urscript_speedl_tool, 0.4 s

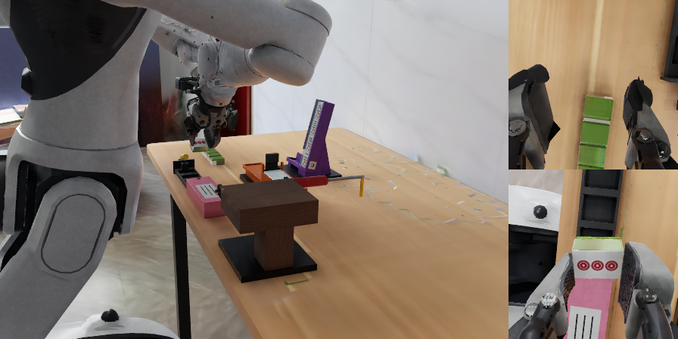R -131 322 1212, -30 82 49, 89 6 45, 35. L -87 330 1382, 30 81 -51, -90 7 -43, 53. Camera 442, 0 31 95, 100 0 0

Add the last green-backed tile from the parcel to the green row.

speedl(in_tool([0.031, 0.016, -0.055, 0.11, 0.65, -0.10]), a=5) # right
rq_move(255) # right
speedl(in_tool([0.070, 0.024, -0.027, 0.11, 0.65, -0.10]), a=5) # left
rq_move(140) # left
